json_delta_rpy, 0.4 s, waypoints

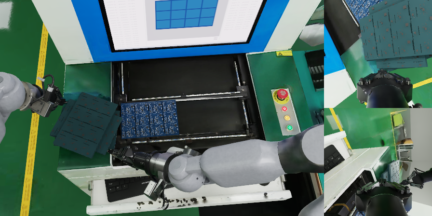R 452 174 19, 42 76 -50, 24 44 87, 0. L 639 319 24, 34 -24 -91, -75 51 -41, 0. Camera 153 32 958, 42 -4 -91, -9 -100 0

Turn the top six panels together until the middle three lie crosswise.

{"right": {"rotation": {"roll": -0.1, "pitch": 0.0, "yaw": 0.0}, "grip": 0.01}, "left": {"position": {"x": 0.4, "y": 12.0, "z": 6.4}, "rotation": {"roll": 0.9, "pitch": 0.3, "yaw": 0.4}}}
